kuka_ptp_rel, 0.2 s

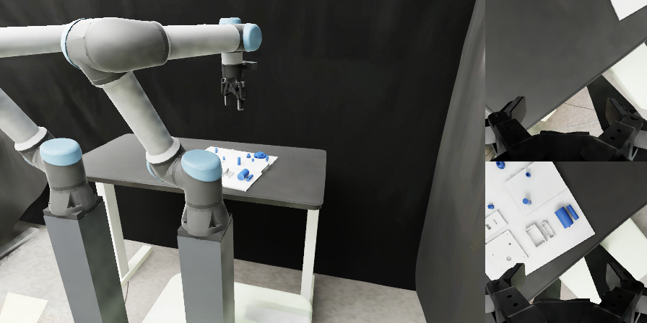R joints -205 -117 115 -90 -91 18, 332 -259 322, 2 -2 -100, -68 -73 0, 85. L joints -204 -118 115 -88 -89 18, 330 253 326, 2 1 -100, -67 -74 -3, 85. Camera -807 -576 585, 90 22 -38, 24 -97 -1

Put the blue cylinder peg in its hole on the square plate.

R: PTP_REL {A1 0.76, A2 1.13, A3 0.67, A4 -1.82, A5 0.01, A6 -0.57}
